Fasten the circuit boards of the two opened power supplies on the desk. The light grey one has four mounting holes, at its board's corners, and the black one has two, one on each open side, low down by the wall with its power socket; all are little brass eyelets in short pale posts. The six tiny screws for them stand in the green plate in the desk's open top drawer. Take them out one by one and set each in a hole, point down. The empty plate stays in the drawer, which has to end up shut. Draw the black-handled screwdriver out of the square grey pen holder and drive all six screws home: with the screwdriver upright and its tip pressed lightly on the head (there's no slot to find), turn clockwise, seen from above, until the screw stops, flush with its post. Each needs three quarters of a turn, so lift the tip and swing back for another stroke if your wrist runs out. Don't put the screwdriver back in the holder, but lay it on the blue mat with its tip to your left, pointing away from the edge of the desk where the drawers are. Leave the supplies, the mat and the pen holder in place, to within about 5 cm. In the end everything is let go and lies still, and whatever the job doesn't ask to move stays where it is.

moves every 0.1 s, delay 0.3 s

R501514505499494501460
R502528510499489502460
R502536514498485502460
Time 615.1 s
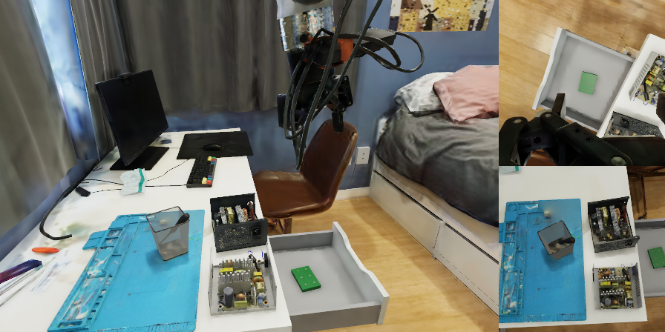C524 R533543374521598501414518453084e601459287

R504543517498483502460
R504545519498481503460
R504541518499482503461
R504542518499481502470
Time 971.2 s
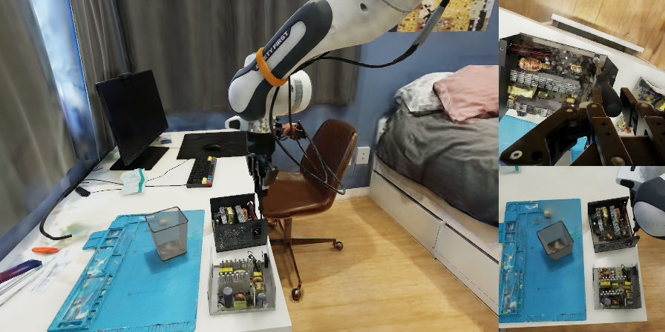C524 R505593415499600497545497411020e570474331

R505503497499531498490
R505503497499533498490
R505503497499535498490
R505503497499535498490
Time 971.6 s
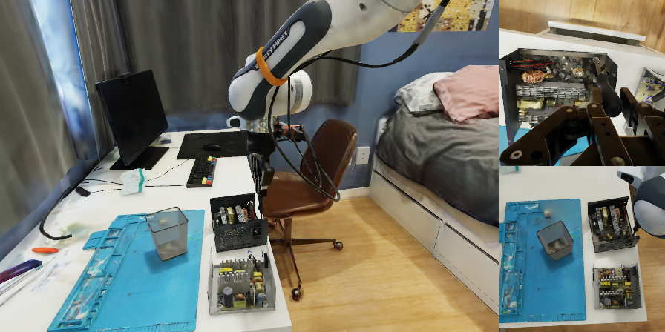C524 R505593416499600497523497403020e569474331

R506503496499535498490
R506503496499530498490
R506503496499525498490
R506503496499516498490
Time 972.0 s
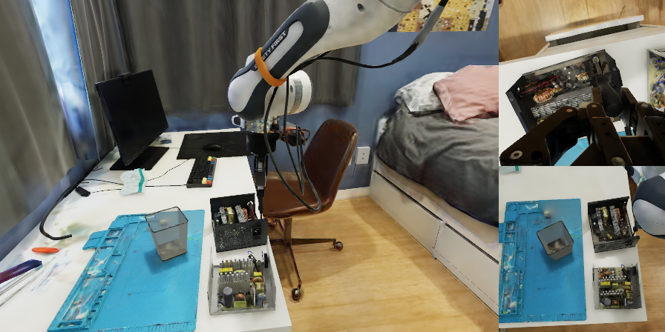C524 R505593416499600497487497401020e569474330

R506503496499508498490
R506503496499504499490
R506503496
R506503496
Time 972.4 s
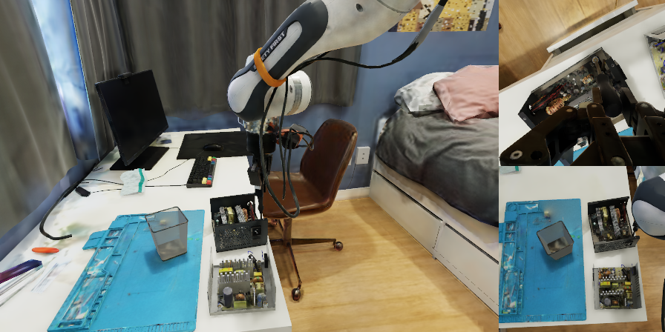C524 R505593416499600497465497406020e568474330

R506503496
R506502496
R506502496
R506500496
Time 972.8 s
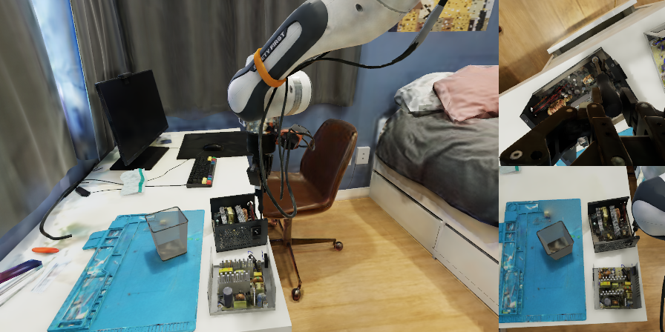C524 R505593416498600497462497408020e568474330

R506498496
R506493496
R506488496
R506473496
R506458496
R506435495500491499490
R505417495500483499490
R505430495500484499490
R497437493500480499490
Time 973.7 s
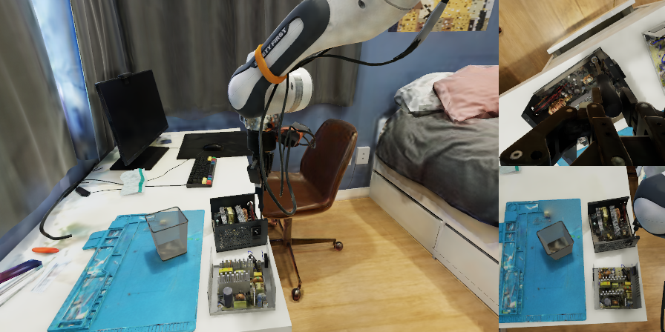C524 R505590416498600497461497408020e569473329

R489446491501476498490
R476463490501475498490
R466477489501476498490
R461488489501478498490
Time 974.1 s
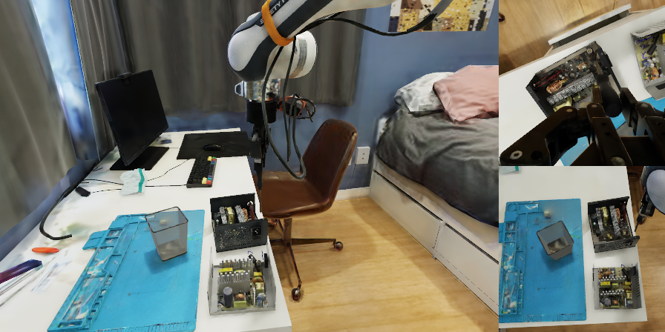C524 R504573415498600497472497404020e574469325

R471493495501483497490
R470496497501483497490
R468496499501482497490
R465495498501481497490
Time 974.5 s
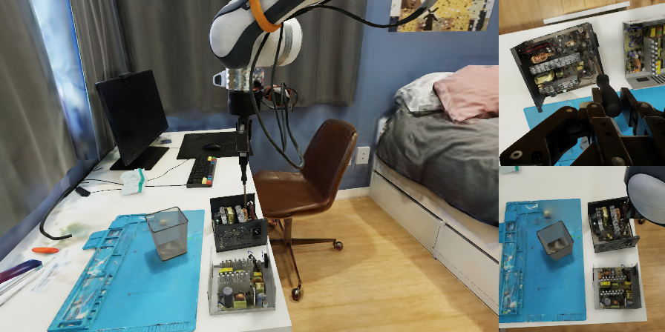C524 R493567410497600498494498400020e572470324

R471493499501484497490
R474492500501485497490
R478491501501486497490
R480490502501487498490
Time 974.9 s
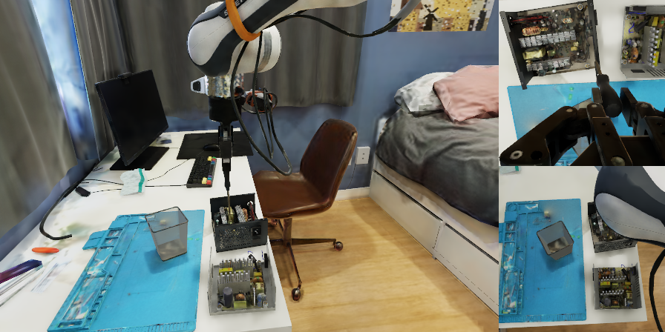C524 R482569407498600498508499400020e567473326

R483490503501489498490
R487489503501490498490
R490489504501491498490
R492488504501492498490
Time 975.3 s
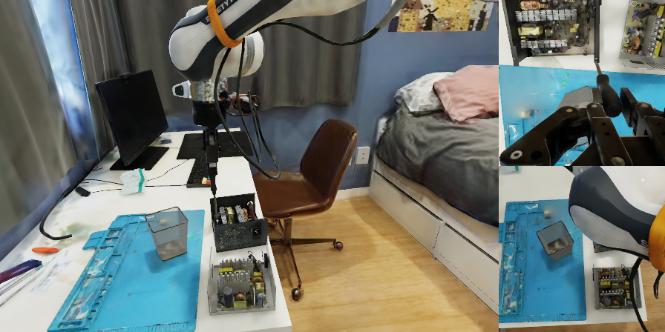C524 R474571405498600499518499402020e563476327

R493488504501492497490
R494488503501492497490
R494488503501492498490
R496487504501493498490
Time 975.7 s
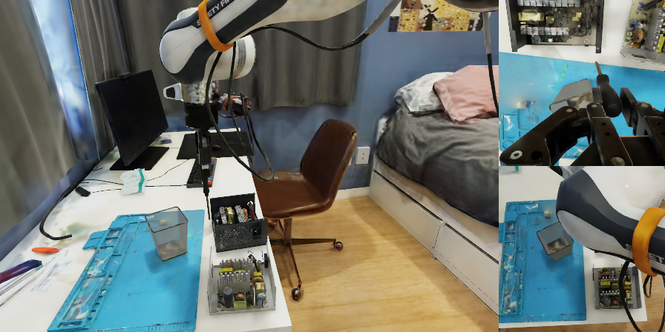C524 R470572404498600499523500403020e560478328

R499487505501473498490
R502486505501453498490
R503486505501438498490
R504486507501431498490
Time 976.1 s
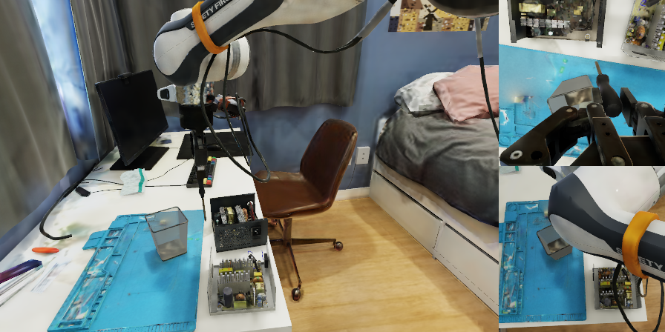C524 R467572403498600499529500404020e559480329

R505486508501428499490
R505486508501427499490
R505486508500426499490
R505486507501426499490
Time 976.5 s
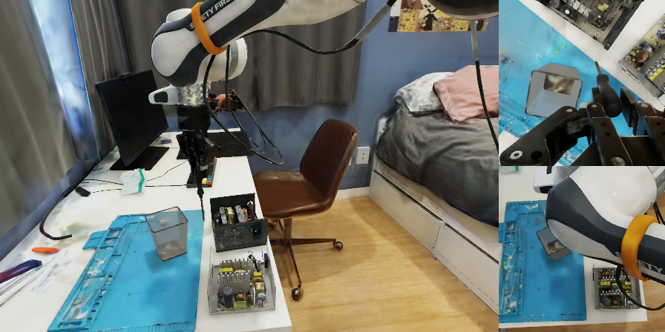C524 R467572403499600500570501429020e559480330

R504486507500447499490
R504485507500468499490
R504485507500484498490
R504485506501491498490
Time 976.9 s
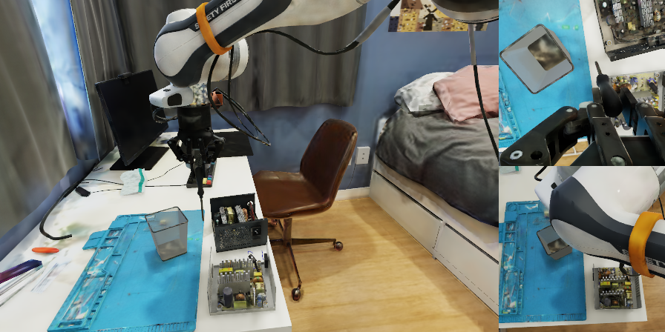C524 R467572403499600500600501501020e561480332

R504486506501494498490
R504486506500495499490
R504487506500497499490
R503491505
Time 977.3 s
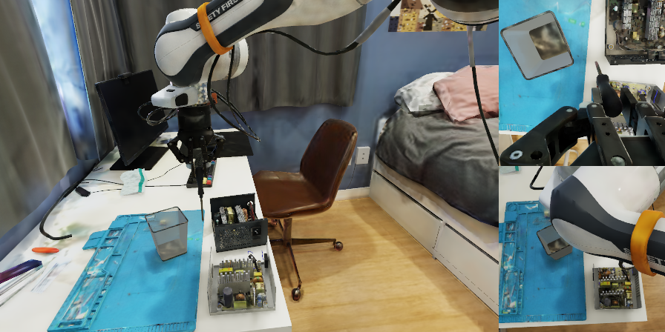C524 R467572403499600500598501518020e562480333

R502496502
hold
R499502498
R499502499
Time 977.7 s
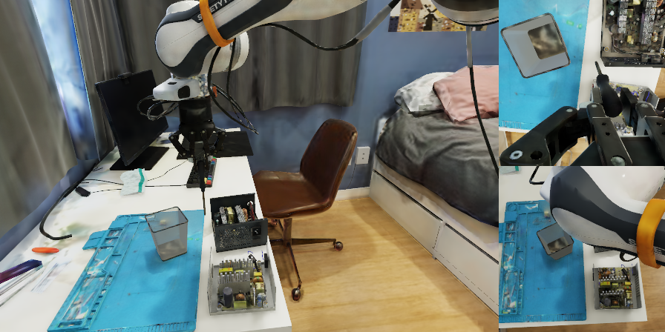C524 R468569405500600500598500521020e562480334

hold
hold
hold
hold
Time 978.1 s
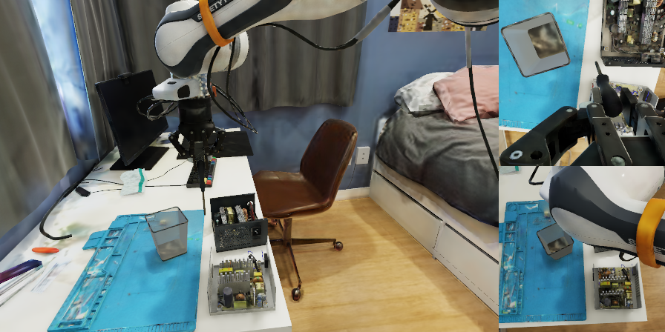C524 R468569405500600500598500522020e562480334

hold
R512502508498502500490
R524505516497504500490
R524505515497504500490
R519513511497504500490
R512520502497503500490
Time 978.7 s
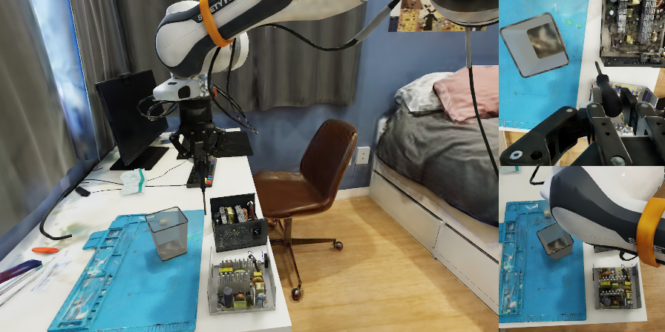C524 R469569406501600499598500521020e562480334

R505531496497504501490
R501536494498505501490
R499530496499505502490
R498528497499506502490
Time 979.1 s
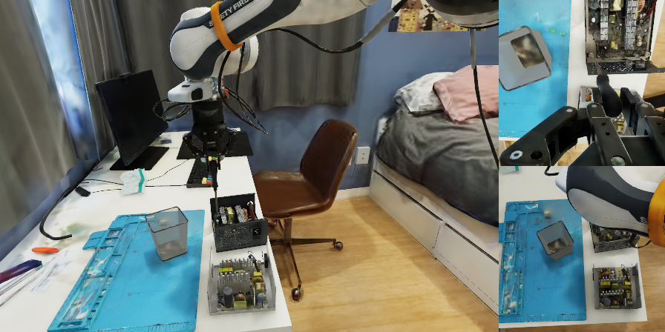C524 R475572411502600498598498517020e563481336

R498524498500506503490
R498522498500506503490
R499519497500506503490
R499516497500505502490
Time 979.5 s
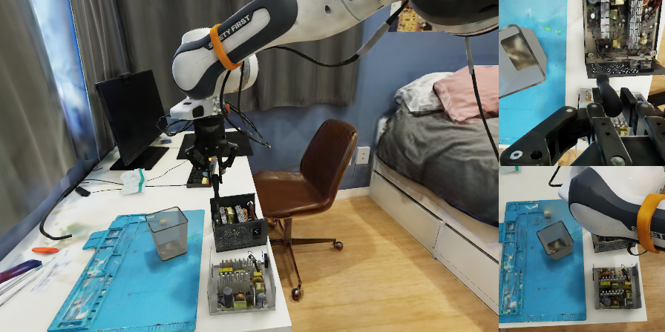C524 R475581410503600496599497516020e562483338

R499514497500506502490
R499512498500507502490
R499512498501508502490
R499510498501507503490
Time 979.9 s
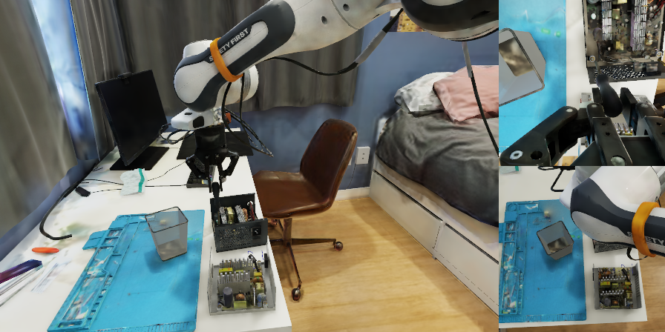C524 R475587410503600496599497513020e561485339

R499509498501508502490
R499508497500508502490
R498506497500507502490
R498505497500505502490
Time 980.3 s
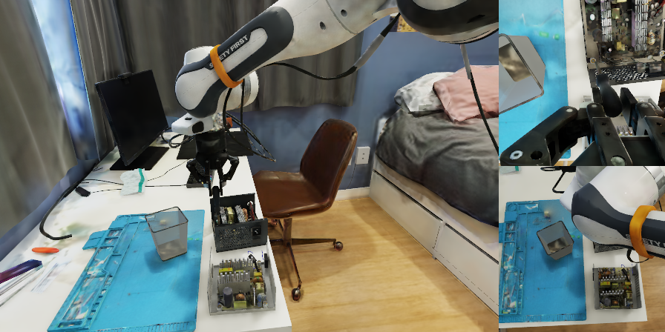C524 R475590410503600496600498509020e561485340

R498504497501504502490
R497503497501504503490
R498502497501504503490
R498502497500503502490
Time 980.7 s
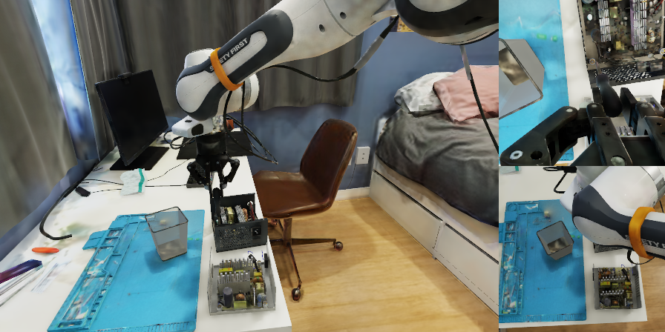C524 R476591410503600496600497505020e561486340

R500501497
R500499497
R500498498
R501498498
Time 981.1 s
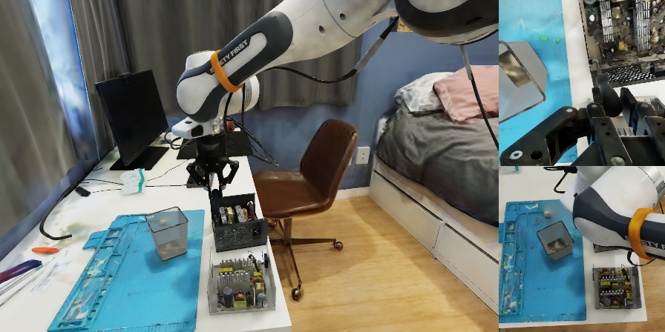C524 R475592410501600496600499503020e561486340

R502497499
R502498499
R501499499
R501500499
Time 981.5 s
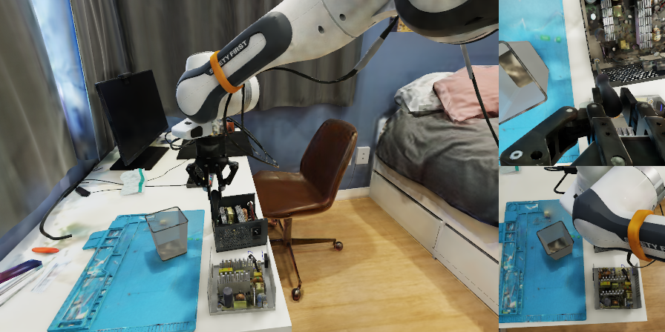C524 R475592409501600496600499502020e560485339

hold
hold
hold
hold
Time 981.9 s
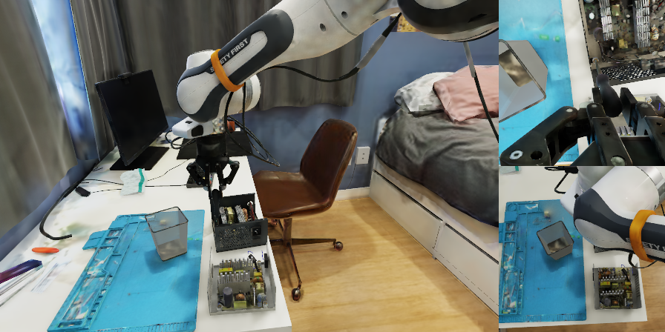C524 R475591409501600496600499502020e561485339

hold
R499501501500501500490
R499501501500503500490
hold
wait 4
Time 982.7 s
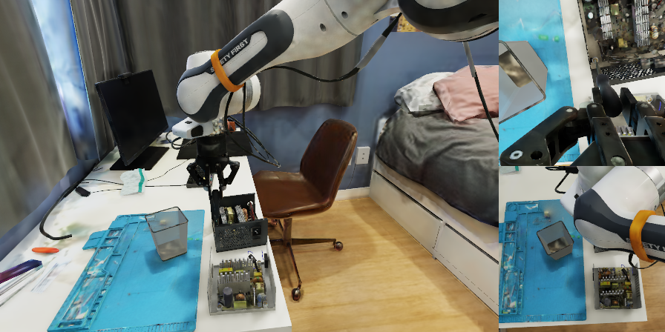C524 R475591409501600496600499501020e561485339

hold
hold
hold
hold
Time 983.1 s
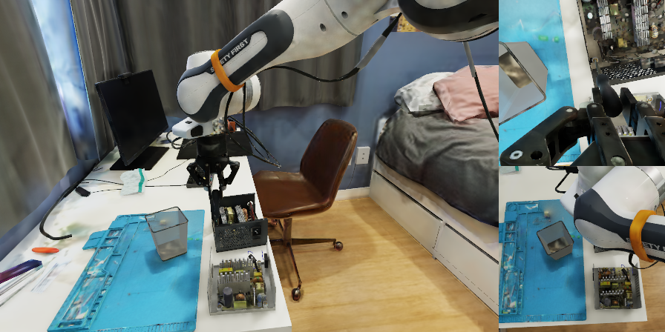C524 R475592409501600496600499500020e561485339

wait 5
R499502500
R499502501500502500490
R499502501
hold
hold
hold
R499501500500501500490
R499502500500503500490
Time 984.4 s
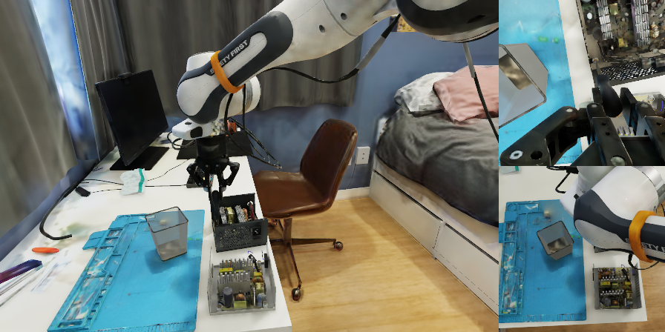C524 R475592409501600496600499498020e561485339

R499502500
R499502500
R499501500
R500501500
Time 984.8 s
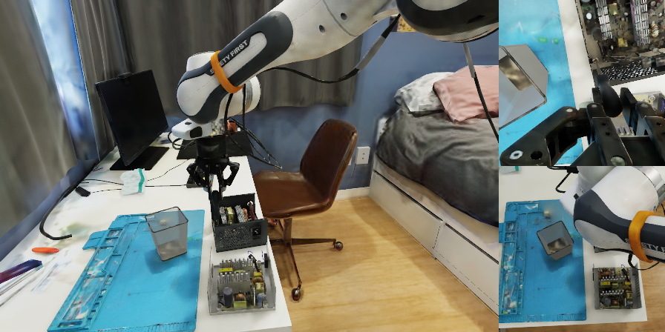C524 R475592409501600496600499496020e561485339

R500501500
R500501500
R500501500
R500501500
hold
R500502500500503500490
R500502500500506500490
R501502500500512500490
R501503499500517500490
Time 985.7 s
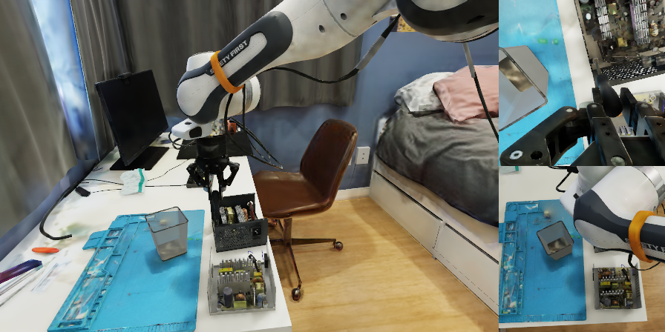C524 R475592409501600496600499495020e560485339

R502503499501521499490
R502503498501524499490
R503503498501526499490
R504503498500527499490
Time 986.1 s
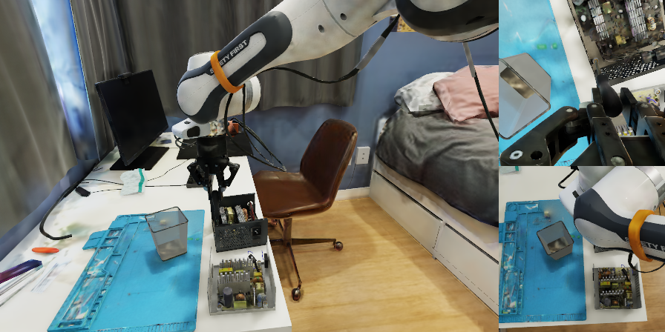C524 R475592409500600496599499485020e560485339

R505503498500528499490
R505503497500528499490
R505503497500528499490
R505503497500528499490
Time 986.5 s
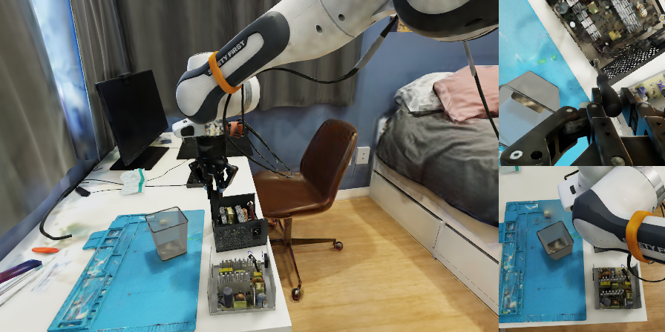C524 R475592409500600496590498457020e559485338

R505503497500528499490
R504502496500527498490
R504502496500523499490
R505502496500519499490
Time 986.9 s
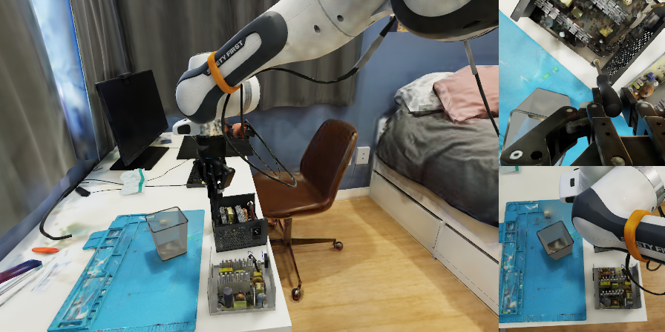C524 R475592410500600496574497432020e559485337

R505503496500512499490
R505503496500507499490
R505503496500503499490
R505502496
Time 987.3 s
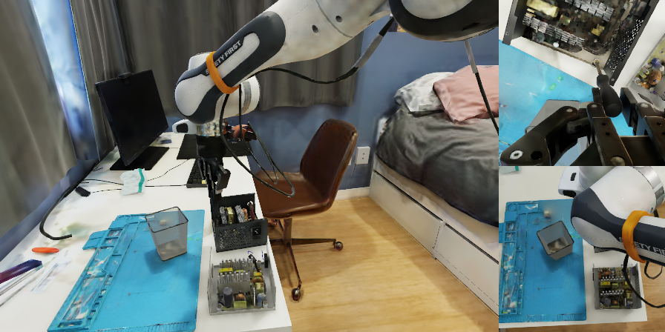C524 R474592410500600496557497418020e558485336

R505502497
R505502497
R505502497
R505502497
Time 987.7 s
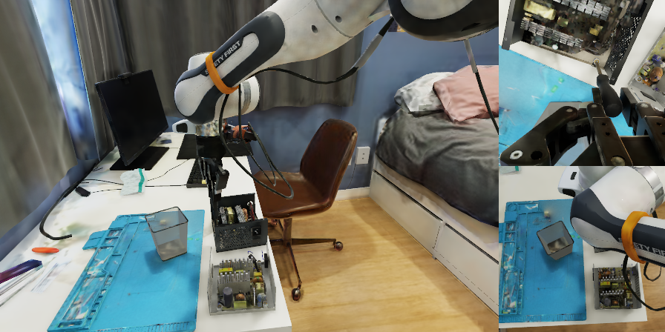C524 R474592410500600496553497415020e558485336

R505502497500505499490
R505502497500510499490
R505502497500518499490
R505503497500524499490
R505503497500530499490
R505503496500535499490
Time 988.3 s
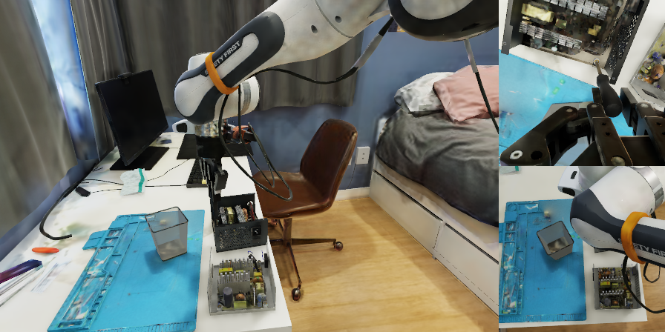C524 R474592410500600496547497412020e558485336

R505502496500537498490
R505502496500539498490
R505503496499539498490
R505503496499539498490
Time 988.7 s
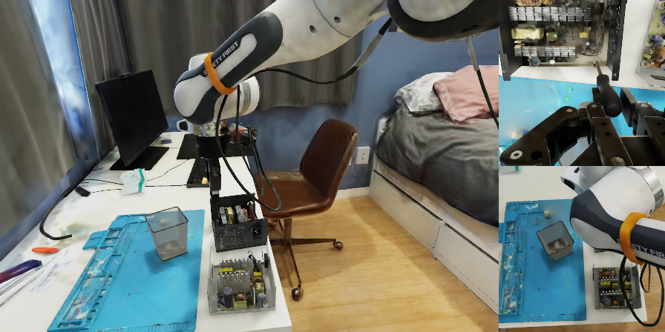C524 R474592410499600497517497401020e557485335

R505503496499539498490
R505503496499539498490
R505503496499540498490
R504503496499540498490
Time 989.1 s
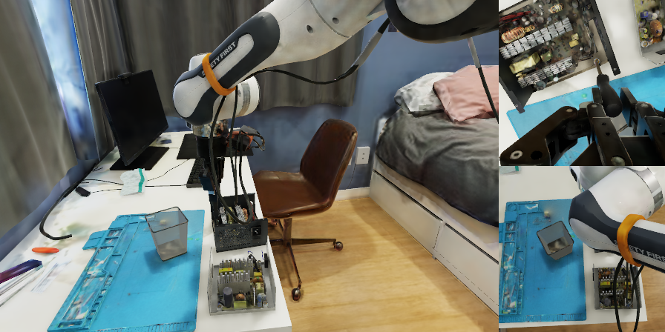C524 R474592410499600497476497403020e556485333

R504503496499540498490
R504503496499539498490
R504503496499539498490
R504503496499539498490
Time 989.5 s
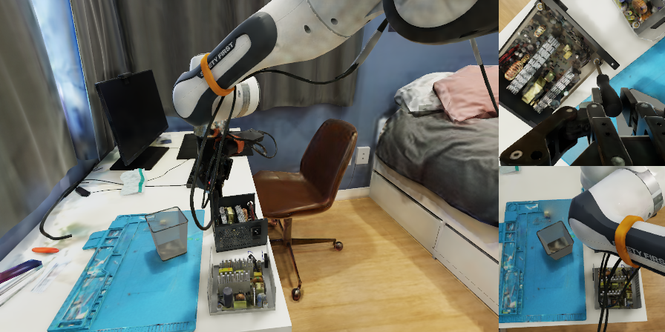C524 R474592410499600497439497421020e555485332

R503503496499534498490
R503503496499528498490
R503503496499517499490
R503503496499509499490
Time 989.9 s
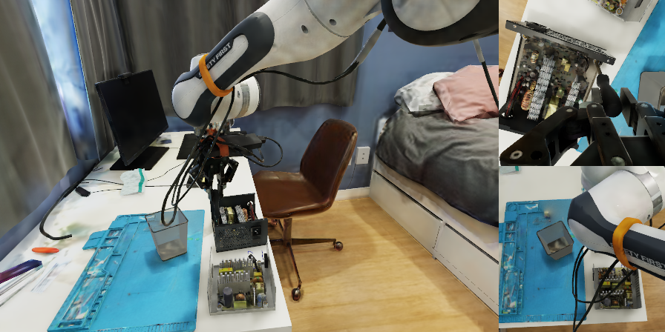C524 R475592410499600498412498452020e554484330

R503503496499504499490
R503503496
R503503496
R503503496
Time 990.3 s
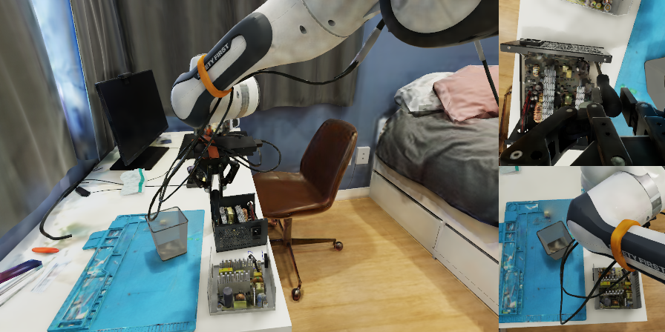C524 R475592410499600498405499469020e553484330

R503503496
R503503496
R503502496499505499490
R503503497499509499490
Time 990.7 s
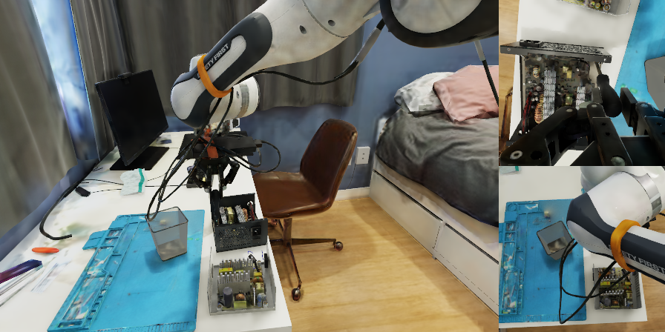C524 R475592410499600498405499470020e553484330

R503503497499518499490
R503503497499524499490
R503503497499531498490
R502503497499535498490
R502503497499537498490
